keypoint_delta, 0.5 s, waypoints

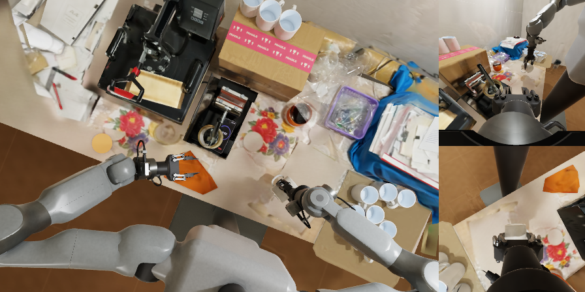R 263 1226 -125, -14 99 0, -62 -9 78, 77. L -85 1076 -16, 81 59 5, 6 0 -100, 50. Camera 1331, 0 100 5, 100 0 0

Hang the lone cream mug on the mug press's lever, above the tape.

R500365504474497537524502473 L500500500501500496500500505
